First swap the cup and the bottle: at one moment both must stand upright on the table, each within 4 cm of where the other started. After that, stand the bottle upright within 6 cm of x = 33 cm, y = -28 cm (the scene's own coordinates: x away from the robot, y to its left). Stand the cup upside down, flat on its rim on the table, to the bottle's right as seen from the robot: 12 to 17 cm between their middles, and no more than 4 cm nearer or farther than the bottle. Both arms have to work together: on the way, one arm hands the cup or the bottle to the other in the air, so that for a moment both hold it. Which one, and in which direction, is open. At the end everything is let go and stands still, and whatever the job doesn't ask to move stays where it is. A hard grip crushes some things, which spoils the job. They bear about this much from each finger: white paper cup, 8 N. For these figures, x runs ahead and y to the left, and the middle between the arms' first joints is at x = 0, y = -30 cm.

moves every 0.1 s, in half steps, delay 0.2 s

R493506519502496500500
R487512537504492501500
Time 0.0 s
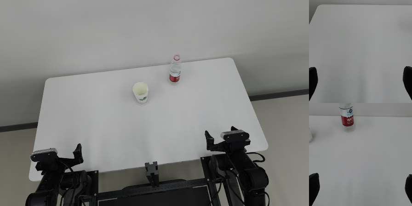C562 R559677312483553583598502519100 L407677293487557581599498517100

R474526573506488503500
R463534602508484503500
R457538613512486504500
R457536613514490502500
R460532608516494500500
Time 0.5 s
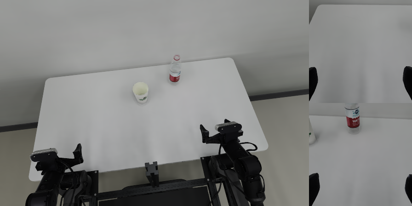C562 R555683323476552582596504526100 L407677293487557581599498517100

R462530604516494500500
R460528604516496500500
R460528604516496500500
R459530610516496500500
R457532615516496500500
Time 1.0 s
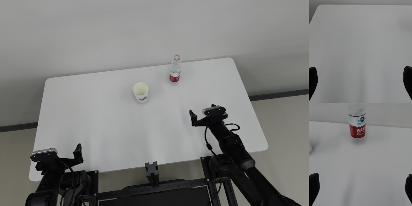C562 R547692344472547584595503530100 L407677293487557581599498517100

R451536627518498502500
R443536640522496505500
R443540644520496505500
R443542644519496507500
R456534609516496504500
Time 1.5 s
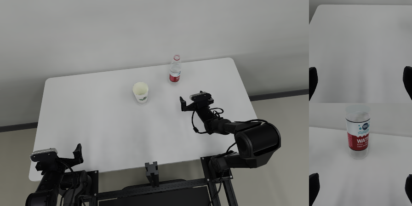C562 R538703369471542586595501532100 L407677293487557581599498517100

R466526578512498504500
R481512540508498501500
R489504519
R495500507
R495498505
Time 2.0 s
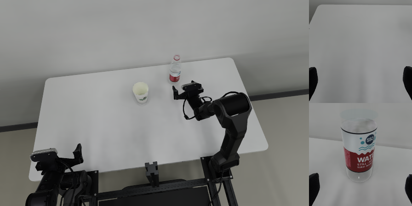C562 R531710387470536588595500532100 L407677293487557581599498517100

R495498505
R496498503
R496498503
hold
hold
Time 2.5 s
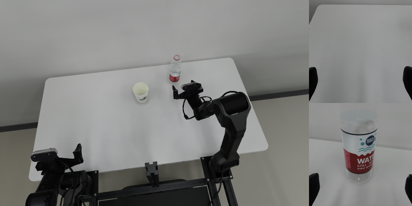C562 R531710388470535589595500532100 L407677293487557581599498517100

hold
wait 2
R494506513500500500495
R486512528500498500495
R472524563500498500493
R462536590498498500493
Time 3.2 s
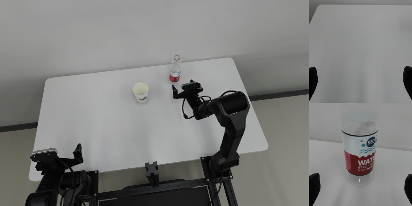C562 R530710389469534589594500533097 L407677293487557581599498517100

R459542596496498499493
R462546588496498499493
R474536559494500499493
R485526536494500499493
R494516515496500499493
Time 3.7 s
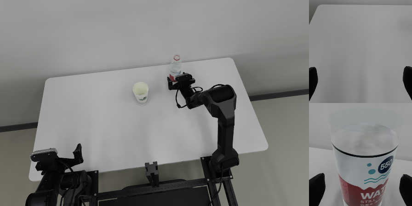C562 R523716407468532589594500534085 L407677293487557581599498517100

R499510506496502499493
R502508500496502499493
R502504500496500499493
R504504501496502499493
R504504499496502499493
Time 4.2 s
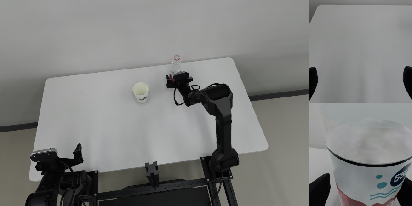C562 R521718410467533589594500535073 L407677293487557581599498517100

R504504499498502500493
R502502498498500500493
R502502498498500500493
R502502498498500500493
R502502498498500500495
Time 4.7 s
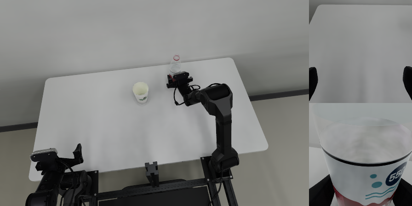C562 R521719410468534588594500534063 L407677293487557581599498517100

R501486496498500500493 L500500500500500500493
R499468494 L500500500500500500493
R487454462498494500490 L500500500500500500486
R474438434500488500490 L500500500500500500486
R453440397506480503490 L507498505500508500486
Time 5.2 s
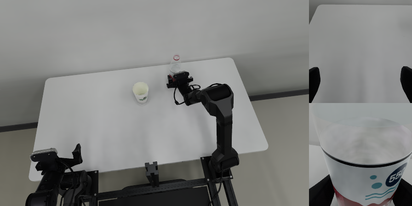C562 R521719409468538587594500534063 L407677293487557581599498517091

R437440377509474505490 L515494512500516500488
R429436368515470508490 L539486529498538500492
R427436365519468509490 L557476546498554500500
R420436375521464511490 L580464565498564500500
R415436382521464513490 L597452575500568498500
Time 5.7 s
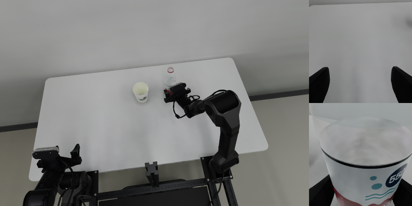C562 R514718383458548577588501548063 L411677295497558581600499505070

R394436401522462517490 L612446585500562498500
R374438415522458519490 L622442588500556498500
R356440427521458521490 L619442594502542500500
R350442432521460523490 L625442593500538500500
R345444435519462523490 L621446590500528498500
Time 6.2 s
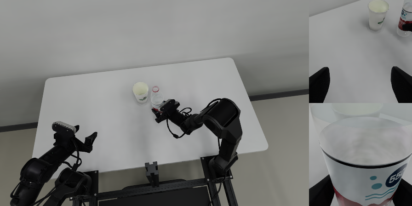C562 R495716357437547562571501571063 L430670311531562572593498462070

R349446438517464522490 L614450587500522500500
R381448454515474522490 L590460566502516498500
R411452468514482520490 L564470549502510498500
R447456489510492517490 L537480527
R467456502510496515490 L520486515
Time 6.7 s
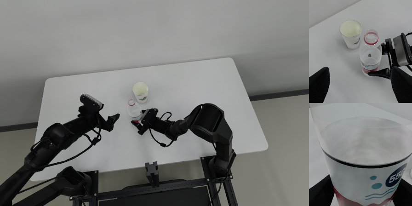C562 R469715342421542545550501587063 L452662327542564564584498446070

R478454511510500515490 L511490508
R480452514510500517490 L509490505
R480452514510502517490 L509490505
R480450514512502520490 L509490505
R484456512510502517490 L505492505
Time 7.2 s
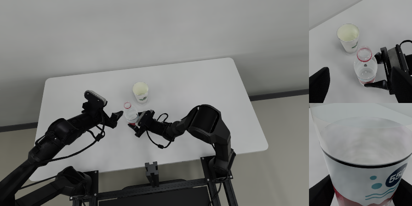C562 R466715340420542543547501588063 L454661329543564563584498445070

R489464509508500513490 L504494503
R493478505505500509490
R498488502
R500492500
R500496500
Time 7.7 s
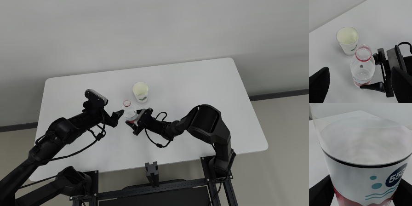C562 R464710341418535544548501588063 L455660329544563564583498445070

hold
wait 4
L514512514500500500495
L529524528500500500495
L548548553500500500493
L560566568500500500493
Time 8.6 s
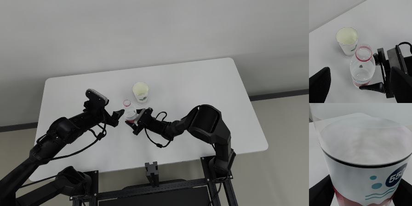C562 R464710341417534545548501588063 L456661330544563564583498445067

L549562559500500500493
L533552541500500500493
L514528518500500500493
L503514504500500500493
L496510497498500502493
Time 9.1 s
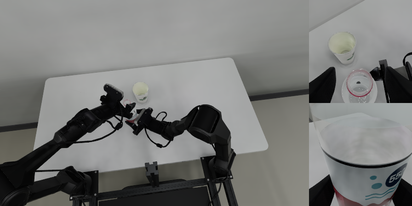C562 R464710341417534545548501588063 L466671342544563564583498445054

L496510497498500502493
L496510497498500502493
L496510497498500502493
L496510497498500502493
L496508497498500502493
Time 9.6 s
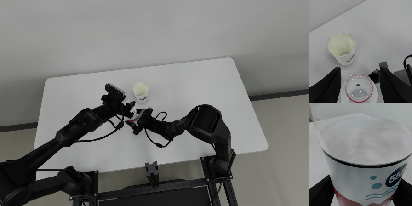C562 R464710341417534545548501588063 L467671342544563564583498445042

L496504499498500502493
L498502500500498500493
L498502500500498500493
L498502500498498500493
L498500500500500500493
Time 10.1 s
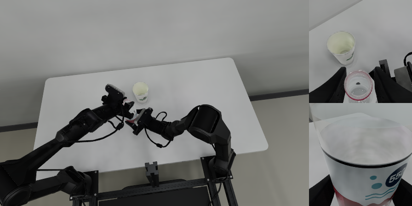C562 R464710341417534545548501588063 L467672342544564564583498444029

L498500500500500500495
R500500500500500500537 L500500500500500500492
R500500500500500498537 L500500500500500500492
R502508498499500496527 L500494500500500500492
R509532495495500489507 L505474507507502495490
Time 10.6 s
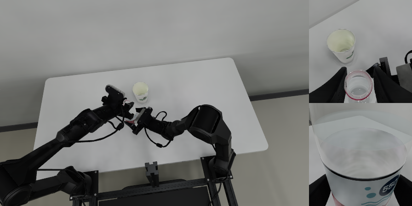C562 R463706342416530545548501588082 L466675341542566562583499445029

R522532487494500487500 L509464509511502491490
R537524481493500489500 L509466509511502491490
R569508467495500489500 L509470507509500493490
R592488458497502492500 L505478505507500495490
R601484485495510491500 L502488502
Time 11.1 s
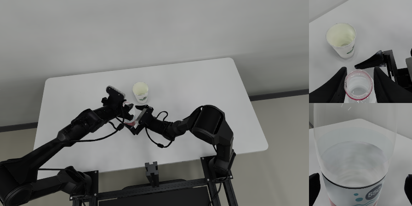C562 R466706340416531545548501588098 L466676341542567562583499445029

R600488519493518489500 L500496500
R585500572488530482500
R571510604483536476500
R547514621479534473500
R528508627479530475500
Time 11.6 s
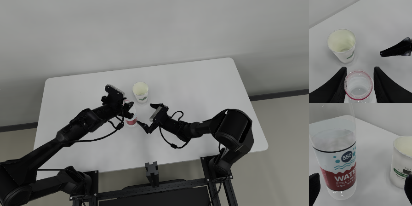C562 R483701343423536553557501582098 L466673342543565563584498445029

R517506599482522480500
R511514568486516484500
R510522532490508487500
R508524513491504491500
R508522503493502493500
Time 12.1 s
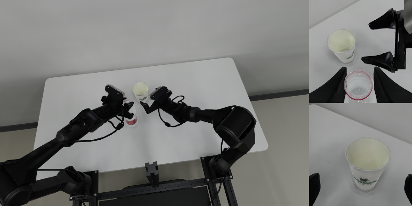C562 R487699365438549561571500571098 L466673342543565563583498445029

R506520501495500495500
R506520501495502495500
R506518501495502495500
R504516501497500496500
R502510500
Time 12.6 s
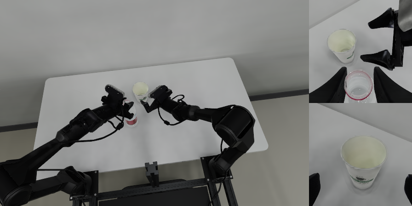C562 R488700365439551561571500570098 L466673342543565563583498445029

R502504502
hold
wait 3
R489508509500500500495
R479516519500500500495
R458534541500500500495
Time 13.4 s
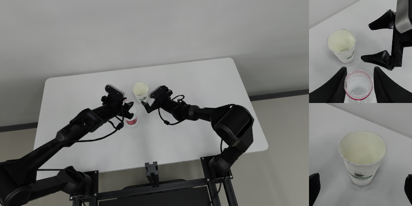C562 R488702365441553561572500570098 L466673342543565563583498445029

R440548559500500502495
R435550566502500502495
R439548563
R458530545
R472514529
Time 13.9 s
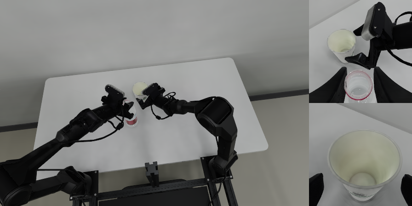C562 R479712375441555560571500570090 L466673342543565563583498445029

R486500514
R493494507
R496492503
R496492503
R496492503
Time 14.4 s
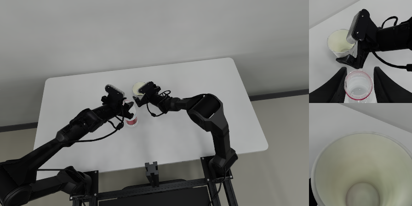C562 R475716379441555560571500570089 L466673342543565563583498445028

R498492502
R498494502
R498496500
hold
hold
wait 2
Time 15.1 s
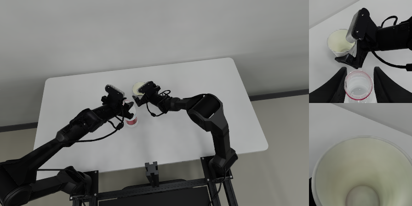C562 R474715380441553560571500570089 L466673342543565563583498445029

R500500500500500500495
R500500500500500500495
R500500498500500500495
R500500500500500500495
R500500500500500500495
R500500500500500500495
R500500500500500500495
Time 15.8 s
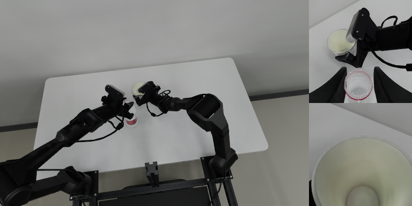C562 R474715380441553560571500570081 L466673342543565563583498445029

R500500498500500500495
R504484501500500500495
R506466503500502500495
R535452523498508500495 L504500513
R565444543498516500509 L509500525500498500490
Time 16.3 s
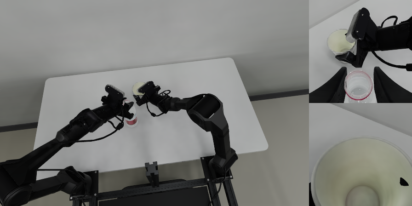C562 R474714380441553560571500570077 L466673342543565563583498445028

R604458570498528500500 L519500559500494500490
R628476583500534500500 L527500588500492498490
R642492589498536500500 L532500611500492498490
R648500590498538500500 L533500617502492498490
R644502587498538500500 L535502618502494498490
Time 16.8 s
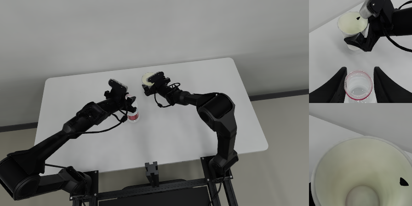C562 R490707391450553569581500559077 L468674351541565564585499447028

R638502585498536498500 L535502618502494498490
R608518569498528500500 L534504609
R582536551498520500500 L531506603500496498490
R545548526498510500500 L521514571
R520544515 L512522544
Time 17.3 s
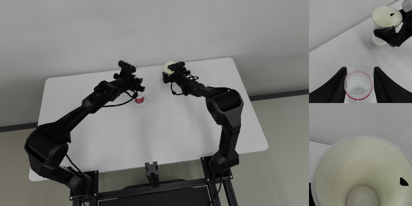C562 R517708408468553579593500538077 L475676375538564567587499451028

R505528507 L506526519
R501518504 L503526508
R504510501 L503516504
R504508501 L504512503
R504506501 L504508501
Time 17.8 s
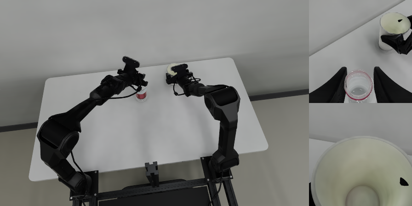C562 R521715410470553579594501535077 L476680382537565566588499452028

R504506499 L502506500
R504506499 L502504500
R504506499 L502504500
R504504501 L502504500
R504504501
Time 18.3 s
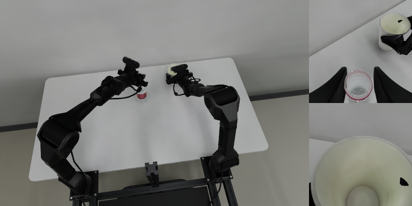C562 R521715410470553580594501535077 L476681383538564567588499452028

R502504500
hold
hold
hold
R500502498498502500514 L500500500500498500540
R500502498498502500514 L500500500500498500540
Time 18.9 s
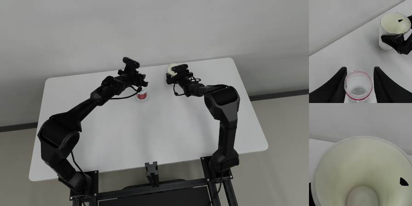C562 R521715410470553580594501535077 L476681383538564567588499452028

R500502500498502500508 L500506498498500502529
L497520492493500505509
R498500498 L497524490493502505500
R498498500 L497522492493500505500
R498496500 L497520492493500505500
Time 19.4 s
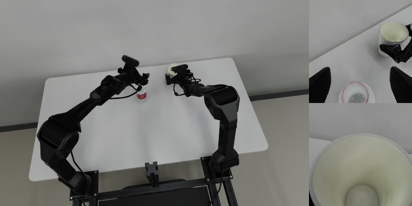C562 R521716410471553579594501534090 L477678384539561569588498453068

R498496500 L497518494496500503500
R498496500 L499514496
R500494502 L500510498
R500494502
R500496502
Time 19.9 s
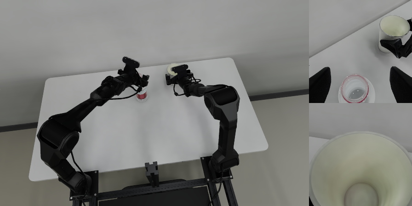C562 R522716410471554579594501534090 L477680383538563568588498452068

R498496502
R500496502
R500496502
R500496502
R500496502
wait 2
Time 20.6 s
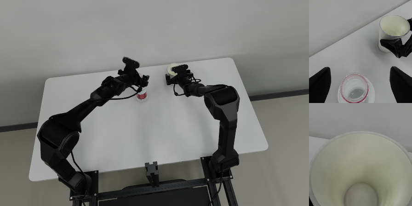C562 R522716410471554579594501534090 L477681383538563568588498453068

hold
R500498500502500500495 L496498499500500500492
R500498500502500500495 L492498497500500500492
R500498500500500500495 L490498497500502502484
R500498500500500500495 L488496498500502500484
R500498500502500500495 L488490500500500500484
R500498500500500500495 L490490501500498498484
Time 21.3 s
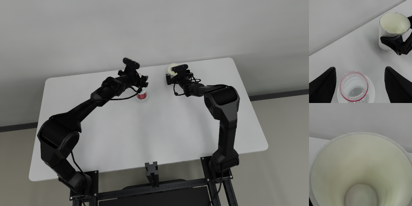C562 R522716410471554579594501534084 L477682382538564567588499452051

R500500500500500500495 L490486501500498498484
R500500500500498500495 L492484501500498498484
R500480500500500500495 L493464491502498498485
R498460500500500502495 L494446481502500498487
R500434488495506509495 L492442451502504498492
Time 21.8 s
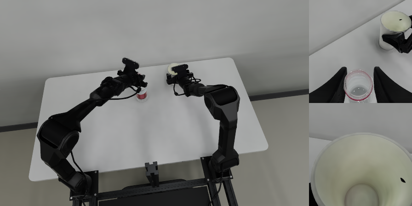C562 R521715410471554579594500534077 L476682382538564567588499452028

R503420478489512519495 L494438425506508497492
R505430460477524533509 L498444407511510495492
R505448448470532546500 L501452401513512492490
R502468436463536554500 L504466426515510490490
R503480430458538559500 L504476454517506490490
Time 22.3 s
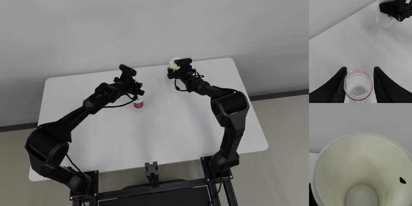C562 R522700408472553580596512526077 L473681368538569561586498449028

R503484430458536561500 L508478485517504490490
R501482432460536561500 L508488499513502492490
R501480432462534562500 L507488505511500493490
R499480431462532562500 L507490505509500493490
R499480433463532564500 L505490505507500495490
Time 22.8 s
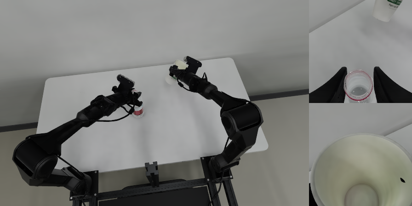C562 R523692395469559574585553493077 L473682359542566563584499446028

R501480434463532564500 L506490503504502497490
R503478434463532566500 L504490503
R504478436463532566500 L504490503
R504476436465530566500 L503490504
R502476436467530566500 L501490504
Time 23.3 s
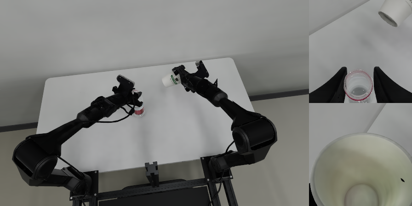C562 R523685382460559570550578462077 L473682359543564564584499445028

R502476436467528568500 L501490504
R500476437467528568500 L501492504
R500474437469526571500 L502492502
R498472437469524571500 L502492502
R498472439471522571500 L502492502
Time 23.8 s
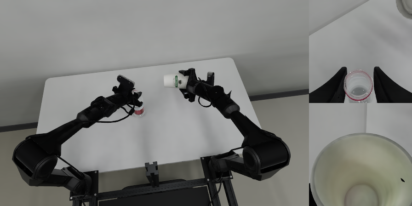C562 R524677371449552569501580441077 L473682359543564564584499445028

R496472441473518569500 L502492502
R496480453479514556500 L502492502
R496486465484508542500 L502494502
R495494479489504525500 L502494502
R494500487492500513500 L502494502
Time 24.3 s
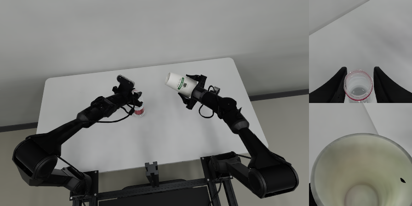C562 R525670360441538572457560433077 L473682359543564564584498445028

R493504491495498507500 L502494502
R493506493495496505500 L502494502
R493506493497496504500 L502494502
R493504495 L502494502
R497504496 L502496502
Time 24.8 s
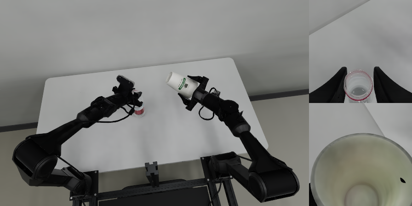C562 R525670359441536572453557433077 L473682359543564564584498446028

R496504497 L502496502
R498504500 L502496502
hold
hold
hold
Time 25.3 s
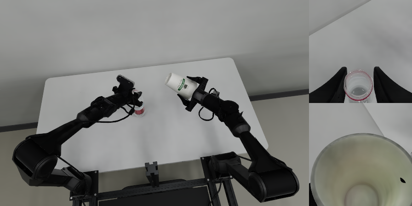C562 R525670358439536571453556432077 L473682359543563564584498446028

hold
L500498500502500500540
L500498500500500500540
L499500496498500502540
L493514489491500507535
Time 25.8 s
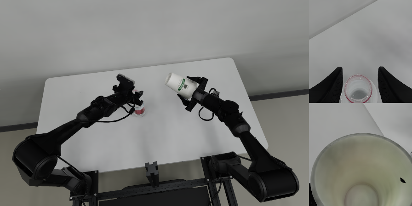C562 R525670358439536571453556432077 L474679361544560566584498445049

L494490487489498505522
L496466487490498503509
L513456479488492486500
L528460473484488472500
L545480466478482453500
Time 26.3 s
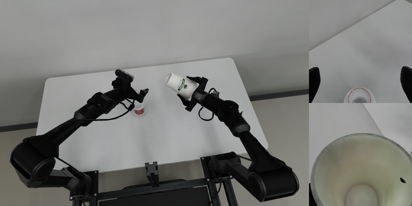C562 R525670358439536571453556431077 L475670362546557568584498446094

L553496465474480440500
L559502465470482434500
L561510466469486431500
L561512466466490433500
L561514468462492433500
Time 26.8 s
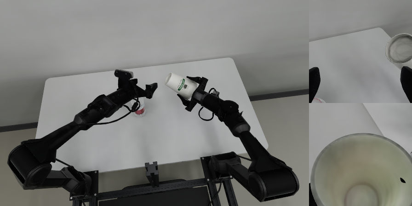C562 R525670358439536571453556431077 L486661357558543569581460457094

L558518469458496436500
L558526471453500439500
L546534476461504457500
L533540480469504474500
L516544488479502491500
